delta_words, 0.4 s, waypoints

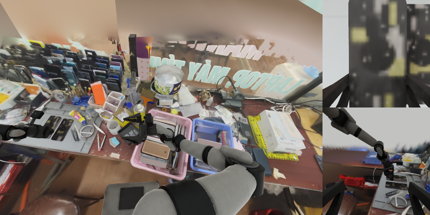R -112 532 240, -98 -17 -7, -7 0 100, 84. L -617 778 316, 4 91 41, 99 1 -11, 67. Camera 814, 7 83 55, 100 -8 0

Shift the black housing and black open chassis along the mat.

R open 1 L left 7 down 19 away 8 tipaway 1 cw 1 tipright 1 close 15
